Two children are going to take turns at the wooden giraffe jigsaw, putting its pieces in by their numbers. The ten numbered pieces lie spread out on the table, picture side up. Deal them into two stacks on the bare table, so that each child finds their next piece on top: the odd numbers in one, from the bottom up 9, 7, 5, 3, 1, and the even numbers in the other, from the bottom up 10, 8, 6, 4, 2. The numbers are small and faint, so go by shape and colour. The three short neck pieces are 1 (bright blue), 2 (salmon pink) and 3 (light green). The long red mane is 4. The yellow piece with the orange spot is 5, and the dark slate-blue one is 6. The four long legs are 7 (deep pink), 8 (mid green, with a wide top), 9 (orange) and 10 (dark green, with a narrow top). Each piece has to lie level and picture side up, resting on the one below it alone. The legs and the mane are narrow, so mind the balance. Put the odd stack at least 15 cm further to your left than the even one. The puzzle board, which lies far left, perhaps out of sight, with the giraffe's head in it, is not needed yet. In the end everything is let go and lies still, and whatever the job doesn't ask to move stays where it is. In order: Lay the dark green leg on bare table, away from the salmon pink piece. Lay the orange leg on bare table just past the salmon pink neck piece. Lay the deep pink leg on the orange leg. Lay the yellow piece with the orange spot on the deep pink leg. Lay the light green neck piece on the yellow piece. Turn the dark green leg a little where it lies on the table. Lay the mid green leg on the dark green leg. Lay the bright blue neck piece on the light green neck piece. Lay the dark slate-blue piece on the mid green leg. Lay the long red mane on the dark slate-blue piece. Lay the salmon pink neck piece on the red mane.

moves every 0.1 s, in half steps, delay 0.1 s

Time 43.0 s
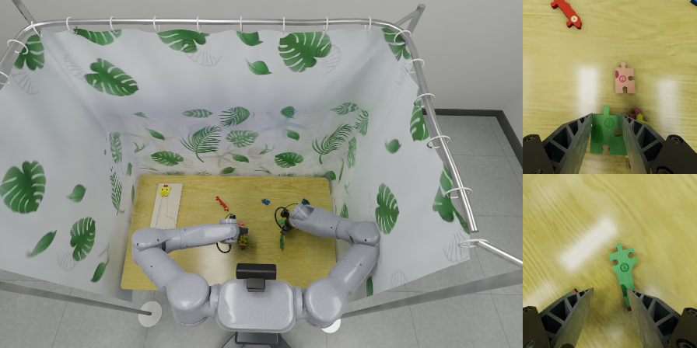C561 R531851364481597515563501577035e593742314 L467844353500595530600499503029e397754310

R507500522502482498500 L523508481
R501500514500488500500 L515504487
R503500510500490500500 L511506489
R503500510502488500500 L511508489
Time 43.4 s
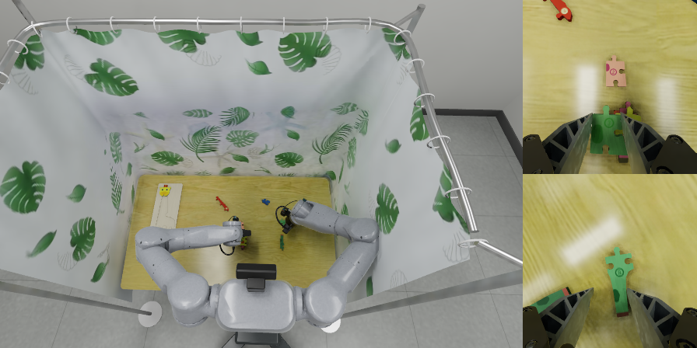C561 R532851366479597512554501584035e591741316 L470845351500595530600499503029e399756312

R503502512502488500500 L511508487
R501502510500490500500 L509506490
R502502508500490500500 L509508490
R502502508500490500500 L509510490
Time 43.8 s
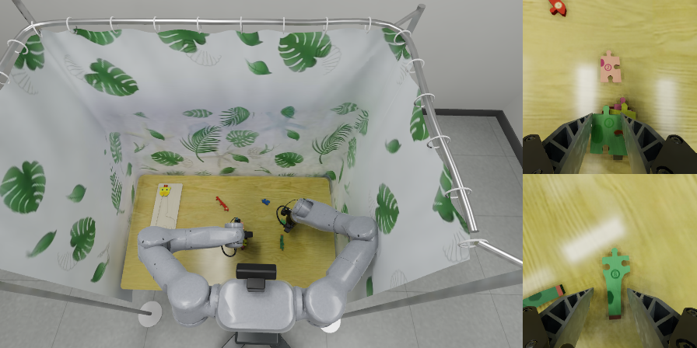C561 R532852368478597511547501588035e589740318 L472846350500595530600499503029e400757312

R502500506 L502508492
R500498504 L498504496
hold
hold
